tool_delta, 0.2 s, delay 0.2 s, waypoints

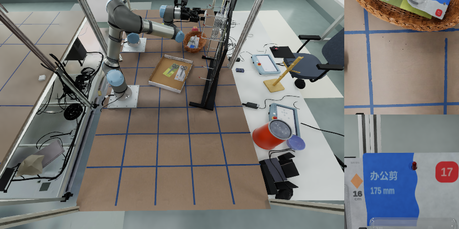R 229 507 1076, 98 -1 -22, -22 1 -98, 82. L 26 643 1484, 0 100 0, 1 0 -100, 87. Camera 997, -1 87 48, 100 1 0

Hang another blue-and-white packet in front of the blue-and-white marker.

R495502520499499499459 L500500500
